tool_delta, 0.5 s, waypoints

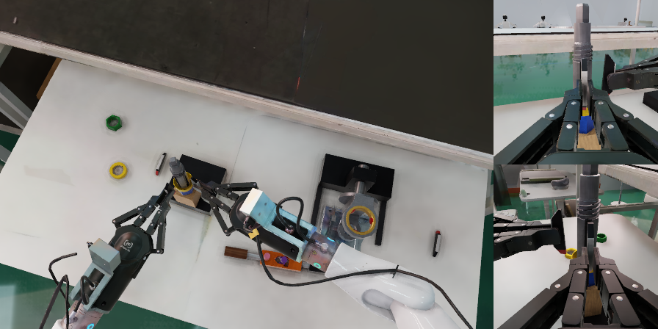R -92 752 234, -85 16 51, 51 -2 86, 6. L -157 748 218, 53 -9 84, 85 0 -53, 6. Camera 931, 0 94 35, 100 0 0

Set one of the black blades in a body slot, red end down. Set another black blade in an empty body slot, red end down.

R504498505500501503494 L502500501502501501494
